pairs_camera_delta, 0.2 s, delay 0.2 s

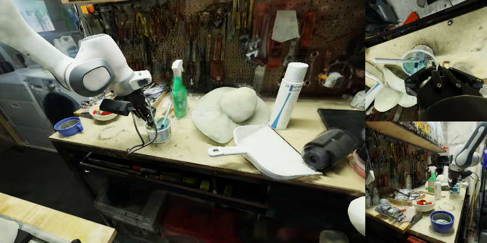R -129 7 665, 30 70 65, -81 -17 56, 9. Camera 434, -7 -83 -55

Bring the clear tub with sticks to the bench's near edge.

position x=-12 y=+16 z=-5 rotation rx=+0.3 ry=+0.0 rz=+0.1 grip=-9
